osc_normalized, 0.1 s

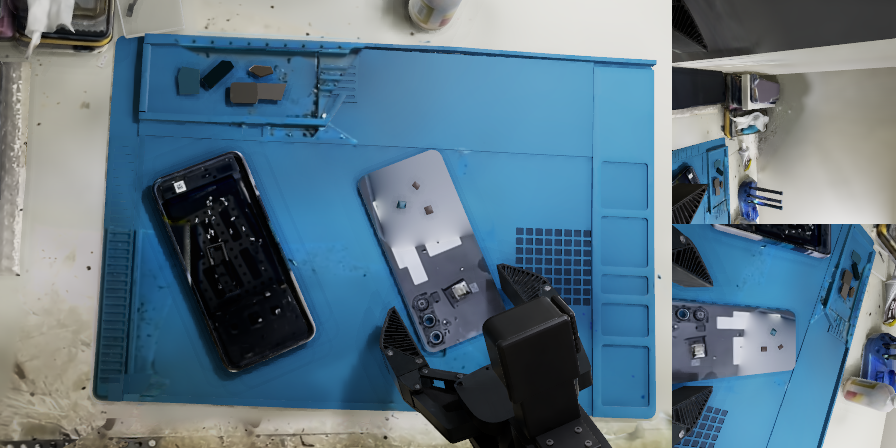R 330 -134 10, 60 24 -76, 36 -93 0, 87. L 261 226 209, 95 -13 -27, -13 -99 3, 108. Camera 305 -1 709, 11 -6 -99, -1 -100 6

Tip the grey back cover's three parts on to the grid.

[-0.001, 0.003, -0.001, 0.004, -0.007, 0.010, -0.51, 0.000, 0.000, 0.000, 0.000, 0.000, 0.000, -1.00]
